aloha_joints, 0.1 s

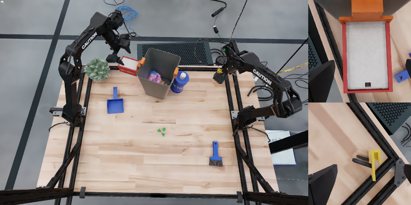R joints -63 74 56 -49 7 -27, 273 -352 147, 40 5 -91, 73 -62 29, 79. L joints 60 116 118 -87 27 78, 300 182 213, -16 -40 -90, -94 34 2, 79. Camera -312 22 1031, 40 0 -92, 2 -100 0
[1.052, 2.019, 2.066, -1.525, 0.467, 1.356, 0.99, -1.100, 1.297, 0.979, -0.852, 0.123, -0.478, 0.99]

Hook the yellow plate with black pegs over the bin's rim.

[1.052, 2.019, 2.066, -1.525, 0.467, 1.356, 1.00, -1.177, 1.259, 0.881, -0.792, 0.109, -0.602, 1.00]
